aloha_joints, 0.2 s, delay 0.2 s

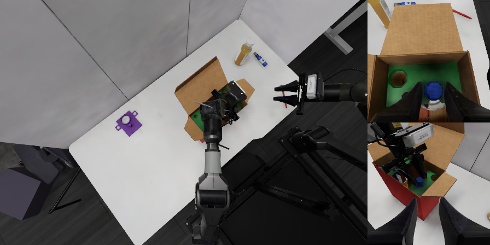R joints -11 51 -48 52 59 -69, 249 -212 325, 65 57 -50, 66 -76 0, 29. L joints -42 122 -117 -29 67 58, 337 -98 216, -2 -59 -81, -100 2 1, 29. Camera 280 197 948, 15 -13 -98, -62 -78 1
[-0.729, 2.136, -2.036, -0.503, 1.166, 1.010, 0.29, -0.200, 0.884, -0.833, 0.903, 1.036, -1.201, 0.29]

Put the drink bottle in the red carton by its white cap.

[-0.711, 2.071, -2.058, -0.507, 1.209, 0.987, 0.28, -0.208, 1.054, -0.950, 0.773, 0.943, -1.048, 0.50]
